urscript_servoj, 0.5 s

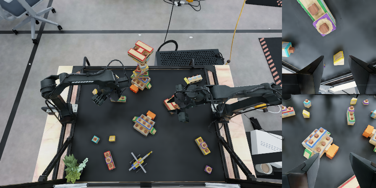R joints 0 62 48 -27 0 0, 2 -130 196, 1 76 -65, 100 -1 0, 46. L joints 18 97 73 -77 -16 52, 125 232 105, 21 26 -94, -81 59 -1, 38. Camera -295 17 1010, 41 0 -91, 0 -100 0
servoj([0.0068, 1.0776, 0.8456, -0.4749, 0.0027, -0.0003]) # right
rq_move(110) # right
servoj([0.3196, 1.6978, 1.2670, -1.3363, -0.2867, 0.9078]) # left
rq_move(134) # left

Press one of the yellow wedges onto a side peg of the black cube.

rq_move(108) # right
servoj([0.5220, 1.6748, 1.0344, -1.2330, -0.4417, 0.9173]) # left
rq_move(135) # left
